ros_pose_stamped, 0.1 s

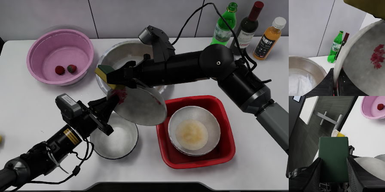R 292 75 363, 11 90 -43, 47 -43 -77, 34. L 297 100 246, 73 -69 -3, -64 -69 34, 4. Camera 2 1 846, 45 3 -89, 2 -100 -2
right_pose: {position: {x: 0.2924, y: 0.0749, z: 0.3634}, orientation: {x: -0.827, y: -0.175, z: -0.176, w: 0.505}}
right_gripper: {position: 0.0345}
left_pose: {position: {x: 0.2968, y: 0.1000, z: 0.2459}, orientation: {x: 0.702, y: -0.147, z: 0.594, w: 0.365}}
left_gripper: {position: 0.0044}

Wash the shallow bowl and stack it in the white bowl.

right_pose: {position: {x: 0.2917, y: 0.0778, z: 0.3688}, orientation: {x: -0.823, y: -0.171, z: -0.182, w: 0.510}}
right_gripper: {position: 0.0000}
left_pose: {position: {x: 0.2968, y: 0.0999, z: 0.2462}, orientation: {x: 0.702, y: -0.147, z: 0.594, w: 0.365}}
left_gripper: {position: 0.0000}
